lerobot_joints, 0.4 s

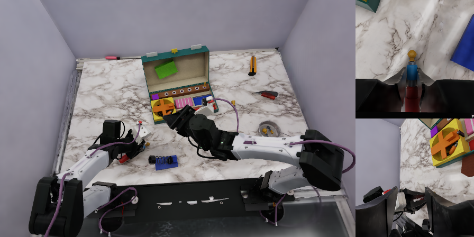R joints 61 82 44 20 28 69, 256 54 185, 81 50 -30, 3 -55 -83, 51. L joints -9 66 19 -8 34 38, 217 194 21, 38 -63 -68, -85 -53 1, 19. Camera -127 40 890, 48 -1 -88, -5 -100 -2
{"right_j1.pos": 60.7, "right_j2.pos": 82.3, "right_j3.pos": 44.2, "right_j4.pos": 19.9, "right_j5.pos": 27.9, "right_j6.pos": 69.1, "right_grip.pos": 57, "left_j1.pos": -9.4, "left_j2.pos": 65.8, "left_j3.pos": 19.3, "left_j4.pos": -7.9, "left_j5.pos": 34.1, "left_j6.pos": 37.6, "left_grip.pos": 21}

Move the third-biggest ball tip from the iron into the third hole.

{"right_j1.pos": 60.7, "right_j2.pos": 82.3, "right_j3.pos": 44.2, "right_j4.pos": 19.9, "right_j5.pos": 27.9, "right_j6.pos": 69.1, "right_grip.pos": 58, "left_j1.pos": -10.7, "left_j2.pos": 56.5, "left_j3.pos": 26.6, "left_j4.pos": -13.8, "left_j5.pos": 37.8, "left_j6.pos": 30.4, "left_grip.pos": 0}
